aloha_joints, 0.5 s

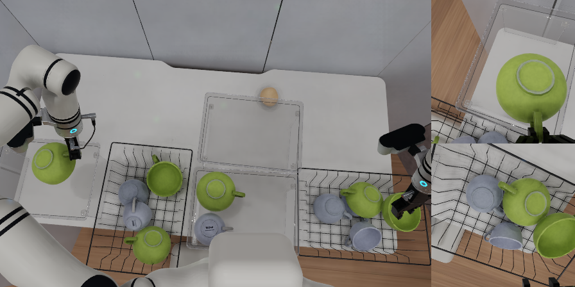R joints 95 40 -26 88 -44 69 -12, 214 -386 242, -34 -18 -92, 46 -89 0, 27. L joints -68 -41 -19 -77 72 -84 -131, 288 427 246, -19 22 -96, 93 36 -10, 11. Camera 104 59 1032, 29 3 -96, 9 -100 0
[-1.189, -0.719, -0.331, -1.338, 1.252, -1.470, -2.287, 0.17, 1.659, 0.703, -0.455, 1.532, -0.774, 1.200, -0.215, 0.44]

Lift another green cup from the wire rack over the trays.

[-1.127, -0.663, -0.273, -1.359, 1.350, -1.368, -2.145, 0.00, 1.615, 0.769, -0.440, 1.473, -0.791, 1.195, -0.310, 0.44]
